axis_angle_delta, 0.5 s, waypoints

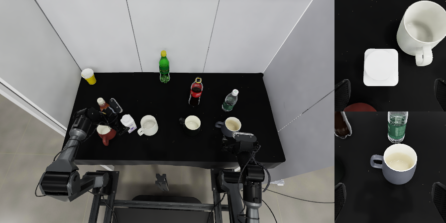R 150 -325 193, 78 -8 -63, -9 -100 1, 98. L 265 208 145, 28 -39 -88, -78 -63 4, 96. Camera -120 -35 977, 47 2 -88, -1 -100 -2

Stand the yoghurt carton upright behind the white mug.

right position: 0.0 0.0 0.0; gripper: 9.8
left position: 0.6 1.9 -0.4; rotation: 0.09 -0.62 0.78 3.2; gripper: 9.6
